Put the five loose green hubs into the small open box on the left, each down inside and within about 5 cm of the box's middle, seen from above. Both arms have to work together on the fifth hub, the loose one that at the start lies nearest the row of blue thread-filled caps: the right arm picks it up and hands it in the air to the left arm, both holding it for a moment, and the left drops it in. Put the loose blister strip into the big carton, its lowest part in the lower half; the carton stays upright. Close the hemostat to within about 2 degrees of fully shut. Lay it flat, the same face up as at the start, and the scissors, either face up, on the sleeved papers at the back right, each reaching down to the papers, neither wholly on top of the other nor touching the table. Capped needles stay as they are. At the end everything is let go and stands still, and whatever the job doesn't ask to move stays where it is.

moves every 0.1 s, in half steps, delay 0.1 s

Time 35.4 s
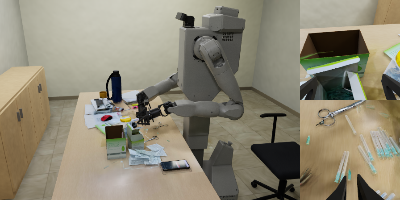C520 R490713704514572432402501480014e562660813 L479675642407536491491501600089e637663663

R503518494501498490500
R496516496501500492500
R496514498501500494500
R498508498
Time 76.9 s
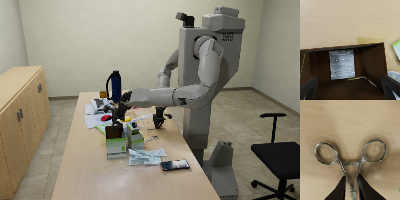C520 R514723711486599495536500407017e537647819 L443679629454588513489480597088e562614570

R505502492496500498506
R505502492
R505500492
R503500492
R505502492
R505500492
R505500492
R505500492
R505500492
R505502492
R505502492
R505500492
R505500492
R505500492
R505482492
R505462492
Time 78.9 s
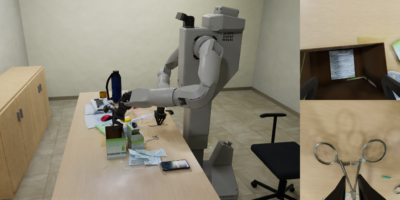C520 R516711710490599492535496406017e536645822 L443679629454588513489480597088e562614570

R416474555504512504500
R398486567504516504500
R381492580504518502500
R372492585504520502500
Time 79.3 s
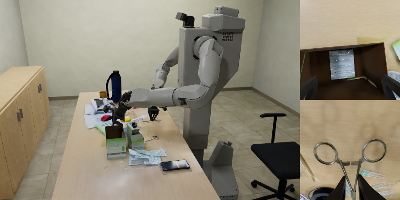C520 R502709718489599493527496404017e533640826 L443679629454588513489480597088e562614570

R370492586504520504500e495468532
R372492585504520504500e495472526
R380496583502520502500
R384498584502520500500
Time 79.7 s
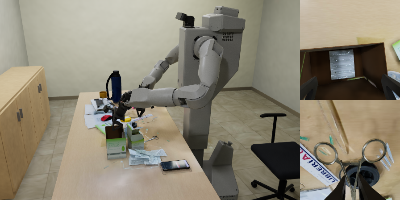C520 R475709735487599495512496401017e531633832 L443679629454588513489480597088e562614570

R378492585504520500500
R370484582504520502500
R371484580502520504500
R375488579502520502500
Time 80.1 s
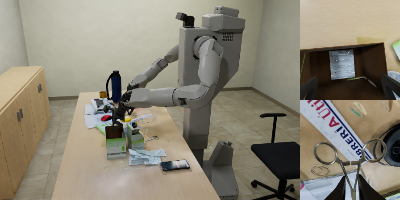C520 R456710748488599497501497400017e528630833 L443679629454588513489480597088e562614570

R379488579504520502500
R375486577502520502500
R385486562500516502500
R394488553500516502500
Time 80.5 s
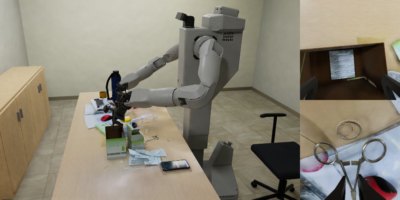C520 R434710764487599500487498401017e522627830 L443679629454588513489480597088e562614570

R417504543502512502500
R434518533502510502500
R458532520
R473540505
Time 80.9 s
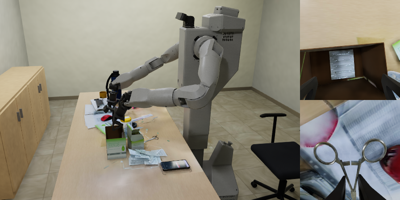C520 R418714774486599501478498403017e517628824 L443679629454588513489480597088e562614570

R488536501
R494526497e485496486
R496510500e488490497
R490492501
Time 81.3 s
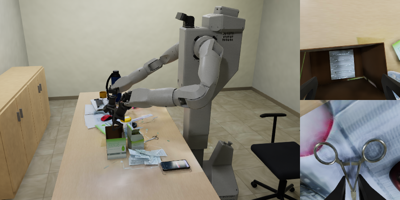C520 R417721773487599501479498402017e515629820 L443679629454588513489480597088e562614570

R490488501
R494490501
R494490499
R496492500
R496494502
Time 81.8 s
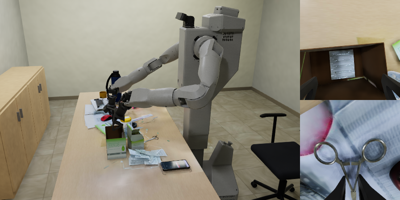C520 R417721774486599501479498402017e514628820 L443679629454588513489480597088e562614570

R498498502
hold
hold
hold
R500500500500500500514
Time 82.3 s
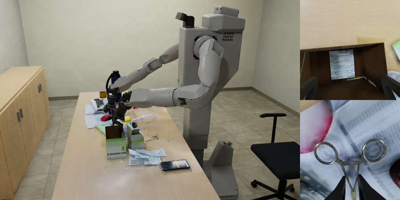C520 R416721774486599501479498402017e514628820 L443679629454588513489480597088e562614570

R500500502500502500512
R500500502500500500508
hold
hold
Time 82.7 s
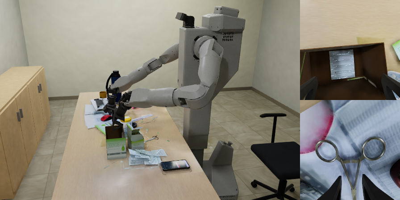C520 R416721774486599502478499402028e514628821 L443679629454588513489480597088e562614570

hold
R500488500
R500476498
R500458498
R495446506
R495450510
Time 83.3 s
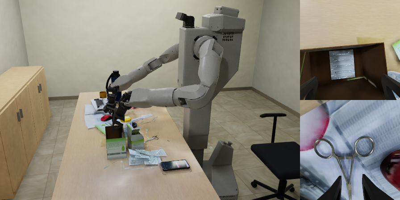C520 R417715772487599501479498402028e514626822 L443679629454588513489480597088e562614570

R495460508e494472519
R500480504e495480513
R495488506
R497496506
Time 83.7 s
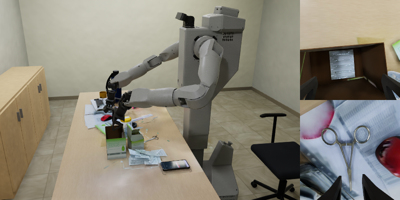C520 R416709772486599501479498402028e513623825 L443679629454588513489480597088e562614570

R502500504
R502502504
R502502504
hold
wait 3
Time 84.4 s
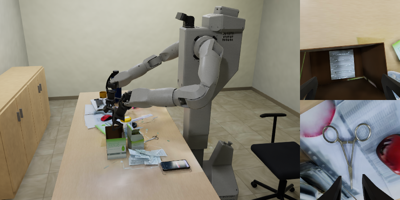C520 R416709773486599501479498402028e513623825 L443679629454588513489480597088e562614570

hold
R511498487500498498500
R521494474500496498500
R540494444498488498500
R556498426498484498500
R572500409500480496500
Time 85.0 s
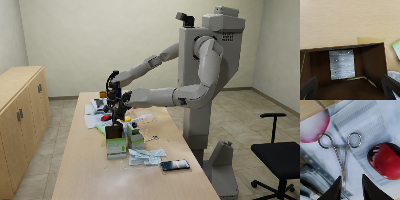C520 R422707765486599500485498401028e514624826 L443679629454588513489480597088e562614570

R583504400500478496500
R584504394498476496500
R584502391498476496500
R583500388500476496500e489512475
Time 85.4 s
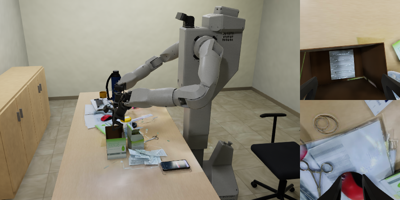C520 R436708750489599500497500400028e516626825 L443679629454588513489480597088e562614570

R583498386498476496500e487514468
R581496386498476496500
R575490387498478498500
R579494388498476496500
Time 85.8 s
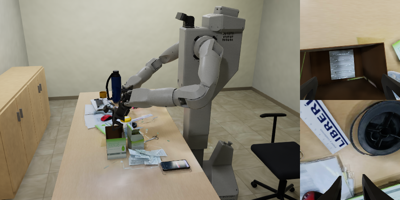C520 R453708728492600500514501401028e514630818 L443679629454588513489480597088e562614570

R585498387498476496500
R585498387500476496500
R585498385498476496500
R583496382498476496500
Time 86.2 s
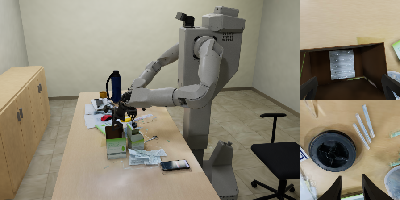C520 R469708709494600500529502404028e512634808 L443679629454588513489480597088e562614570

R583496384498476496500
R583496384498476496500
R585494383498474496500
R581494386498476496500e480510411
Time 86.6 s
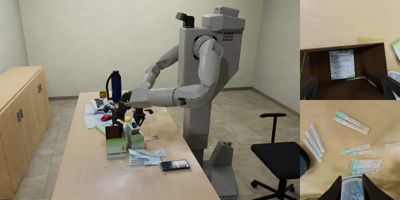C520 R484708689496600500544502410028e510639794 L443679629454588513489480597088e562614570

R578494390499478494500e478504409
R561496406500480496500
R543496416500482500500
R533514439500484500500
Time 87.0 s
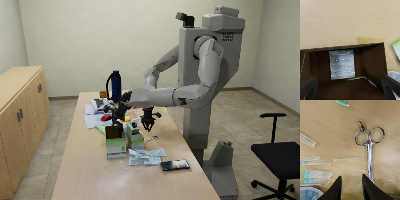C520 R498709673500600500555500416028e508641781 L443679629454588513489480597088e562614570

R527528457500484498500
R515530475500490498500
R507528491500494498500
R504516496
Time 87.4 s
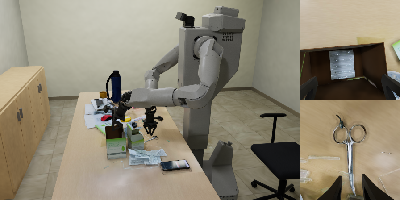C520 R501714665500600500562500421028e508643773 L443679629454588513489480597088e562614570

R502506498
hold
R502498496
R502498496
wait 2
R502512500
R504524500
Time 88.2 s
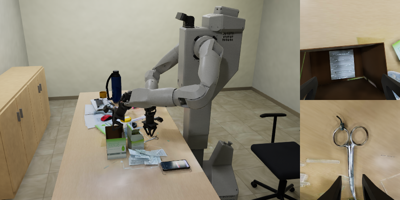C520 R501715666501600500562499422028e509643773 L443679629454588513489480597088e562614570

R506526503
R508524503
R506518499
R504516498
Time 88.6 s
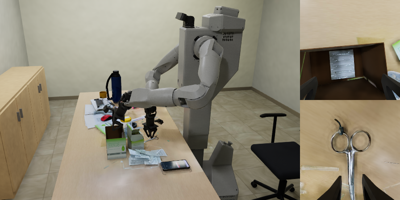C520 R502719666501600500562499422028e510644773 L443679629454588513489480597088e562614570

R504512498
R504514498
R502514498
R504514498
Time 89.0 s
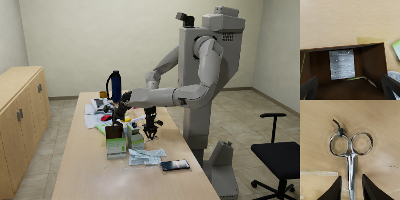C520 R501722666501600500562499422028e511645772 L443679629454588513489480597088e562614570

R504508498
R504504498
R502500496
hold
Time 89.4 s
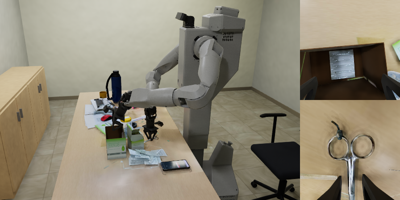C520 R502723666501600500562500422028e511645772 L443679629454588513489480597088e562614570

hold
hold
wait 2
R500500500500500502495
R500500500500500502495
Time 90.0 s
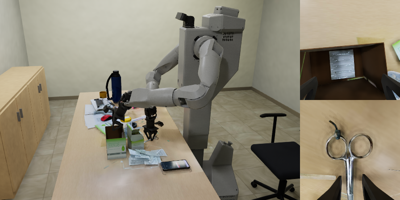C520 R502723666500600500562500422027e511645772 L443679629454588513489480597088e562614570

R502502500500500500492
R500500502500500500492
R500500500500500500492
R500500500500500500493
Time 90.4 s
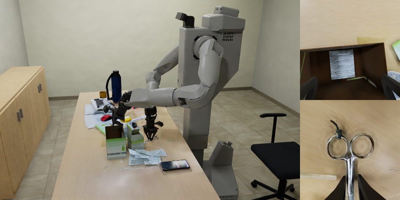C520 R502723666500600500562500422014e511645772 L443679629454588513489480597088e562614570

R500500500500500500494
R500500500500500500495
R500500500500500500495
R500500500500500500495
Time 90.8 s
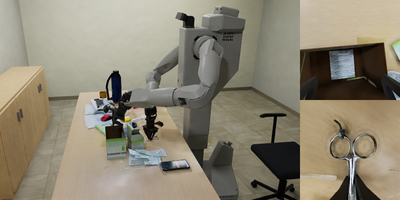C520 R502723666500600500562500422009e511645772 L443679629454588513489480597088e562614570

R500500500500500500495
R500500500500500500506
hold
hold
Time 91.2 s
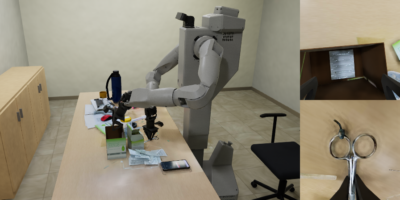C520 R502723666500600500562500422009e511645772 L443679629454588513489480597088e562614570

hold
R504482504
R509464509
R512440519
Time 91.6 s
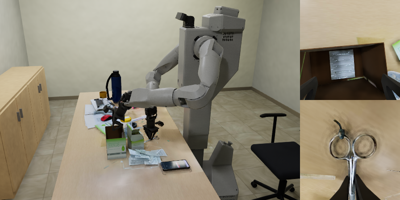C520 R505721666501600500563499422009e511645773 L443679629454588513489480597088e562614570

R507428531500506502500
R495434550500518502500
R489450563500526502500
R486478589502538502500
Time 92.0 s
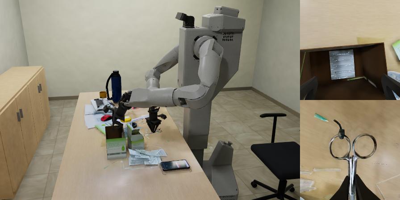C520 R507709671501600499557499418009e510643780 L443679629454588513489480597088e562614570

R483494605502548500500
R485504619502554498500
R486508627502558498500e536486613
R482506627502560500500e536480611
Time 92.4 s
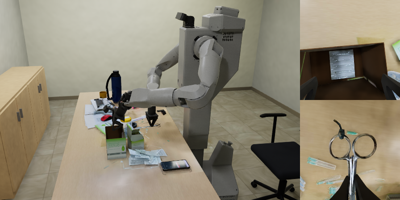C520 R504707690500600499527499404009e515642798 L443679629454588513489480597088e562614570

R474502624502560500500
R459500614502560500500
R452504609502560498500
R435504596502560498500
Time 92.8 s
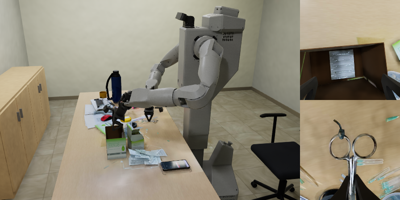C520 R497707714500600499480499402009e522638817 L443679629454588513489480597088e562614570

R424504588502560500500
R411504579502560500500
R408504570502560498500
R404504568502560500500
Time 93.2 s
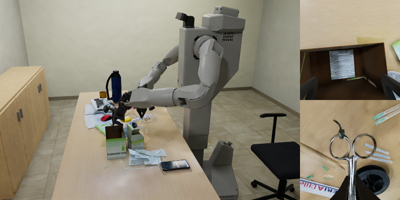C520 R480707728501600499442500419009e526636824 L443679629454588513489480597088e562614570

R404502566502560500500
R406502566502560500500
R406502564500560500500
R407502562500558500500
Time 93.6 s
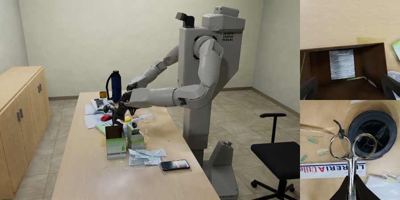C520 R463707738500600499416500446009e526635825 L443679629454588513489480597088e562614570

R407502562500558498500
R412504555500554498500
R417504545500550500500
R434520535500538500500
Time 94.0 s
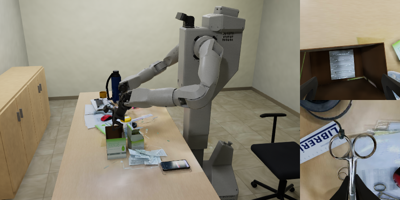C520 R446709751501600500402501483009e524636823 L443679629454588513489480597088e562614570

R443528526500530500500
R464540514498520500500
R481548506498512500500
R494540499
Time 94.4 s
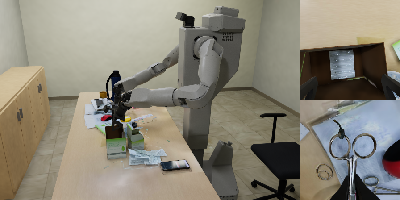C520 R434715757499600500400499503009e522638817 L443679629454588513489480597088e562614570

R503534494
R502518496
R500504498e505510490
Re505508494
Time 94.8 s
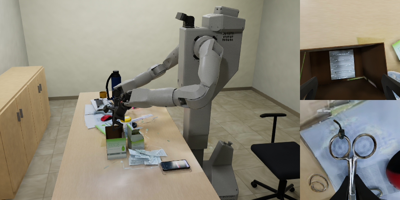C520 R435720757500600500400500503009e523640815 L443679629454588513489480597088e562614570

hold
hold
hold
hold
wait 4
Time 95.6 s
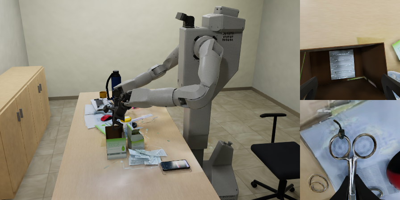C520 R435720757500600500400500503009e523641814 L443679629454588513489480597088e562614570

R500500500500500500514
R498500500500500500513
R500500500500500500510
hold
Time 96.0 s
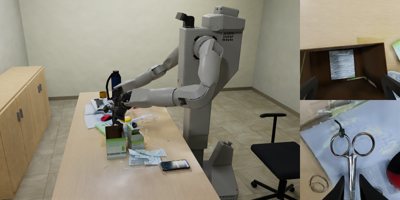C520 R435720757500600500400500503021e523641814 L443679629454588513489480597088e562614570

hold
hold
R500484502
R500468502
R499438506
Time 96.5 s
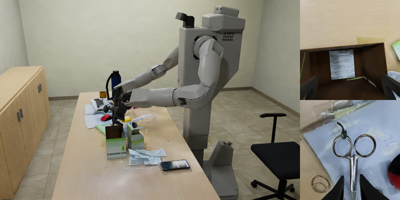C520 R436719755501600499400501503022e523641815 L443679629454588513489480597088e562614570

R496416520
R495408548
R498414572
R510430592
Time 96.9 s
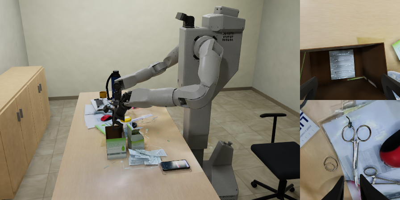C520 R437704758501600498400501502022e524636822 L443679629454588513489480597088e562614570

R515438598
R516446592
R519450585
R517462564
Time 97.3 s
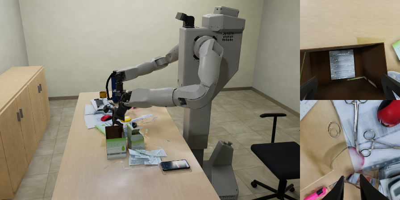C520 R439691777500600499400500503022e529627836 L443679629454588513489480597088e562614570

R513472550
R507488527
R505498511
R504502500
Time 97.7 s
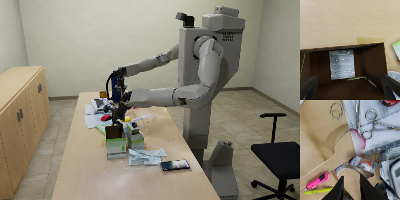C520 R440687784500600500400500504022e531623842 L443679629454588513489480597088e562614570

hold
hold
hold
hold
L502484502498508500460
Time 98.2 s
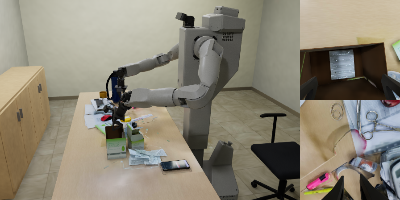C520 R441687784500600500400500503022e531623842 L443679629454588513489480597088e562614570

L504466504498516502460
L516464518496526502460
L524468523494528503469
L547488547494536503485
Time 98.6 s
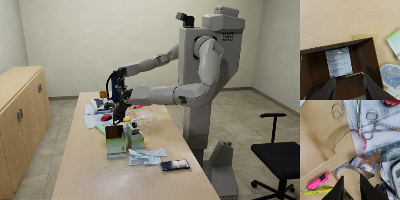C520 R441687783500600500400500503022e531623842 L445674632455587517502481598034e562612569

L568506574494544501495
L585518592494550501500e505484490
L586520596492552501500e499486494
L586516596492552503500
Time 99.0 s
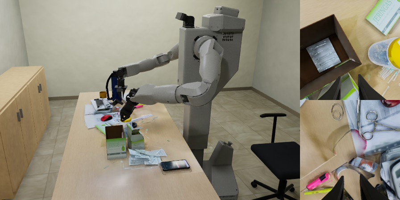C520 R441687783500600499400500503022e531623842 L459677647461588527533486593023e564609567

L574504593493552507500
L589512592494552503500
L601522591492554501500
L603520586494554503500e480490502
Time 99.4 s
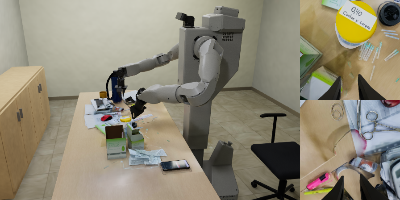C520 R441687783500600499400500503022e531623842 L479682668472589536569493572023e563609567

L602516576493552505500e476486501
L601512567493552505500
L596510565493552507500
L586520558496544504500
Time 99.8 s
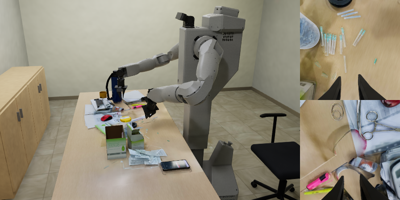C520 R441687783500600499400500503022e531623842 L501687681484591539591498542023e560609568

L579528551496538502500
L556544536496528502500
L537558526498520504500e502542520
L519574514500510502500e516554522
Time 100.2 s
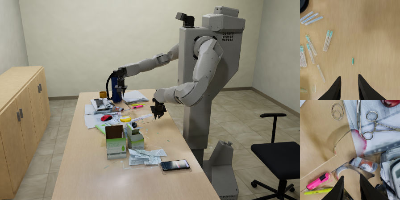C520 R441687783500600499400500503022e531623842 L513694689491592539598500521023e557612571

L515592508
L526598501499500494500
L514578502
L500552504e520540516
